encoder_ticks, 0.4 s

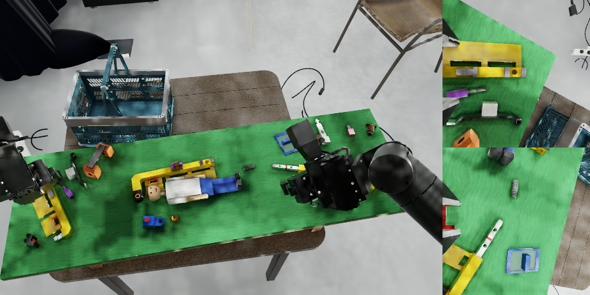R joints -32 -42 36 -101 -91 66 -45, 490 -191 202, 48 14 -86, 31 -95 1, 27. L joints -51 48 -48 -69 122 49 66, 562 380 220, 31 14 -94, 42 -91 0, 58. Camera 143 37 937, 54 -9 -84, -17 -99 0
1688,1574,2456,903,1018,2797,1536,27,1473,2593,1497,1259,3432,2608,2795,58

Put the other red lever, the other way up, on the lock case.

1777,1598,2336,957,913,2635,1291,0,1473,2593,1497,1259,3432,2608,2795,58
